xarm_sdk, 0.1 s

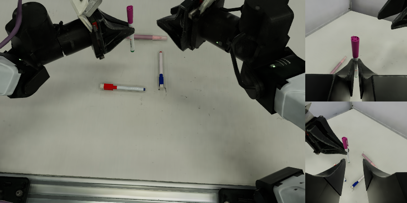R 310 -81 247, 62 78 -10, 78 -62 -4, 38. L 332 8 182, 53 -85 -1, -85 -53 2, 9. Camera -99 -65 704, 44 2 -90, 5 -100 1
right.set_servo_cartesian([309.7, -80.9, 247.5, -159.8, -83.9, 31.3])
right.set_gripper_position(368)
left.set_servo_cartesian([331.9, 7.6, 182.2, 115.9, -89.0, 5.8])
left.set_gripper_position(89)

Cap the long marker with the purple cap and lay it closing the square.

right.set_servo_cartesian([297.5, -143.2, 199.8, -168.2, -64.4, 28.4])
right.set_gripper_position(369)
left.set_servo_cartesian([342.8, 25.8, 156.5, 147.8, -70.3, -23.9])
left.set_gripper_position(0)
